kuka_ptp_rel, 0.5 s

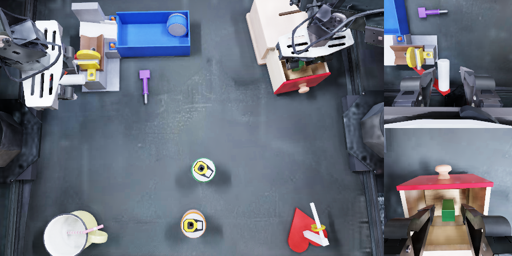R joints -39 -8 42 1 55 42, 160 -254 78, -1 0 -100, -15 99 0, 39. L joints 23 -21 34 0 77 -159, 90 239 177, 0 0 -100, -100 0 0, 43. Camera -108 3 744, 18 0 -98, -2 -100 0

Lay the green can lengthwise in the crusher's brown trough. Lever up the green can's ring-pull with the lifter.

R: GRIP(40.4)
L: PTP_REL {A1 -0.09, A2 -0.71, A3 -2.69, A4 -0.22, A5 3.25, A6 -0.06}
L: GRIP(43.6)
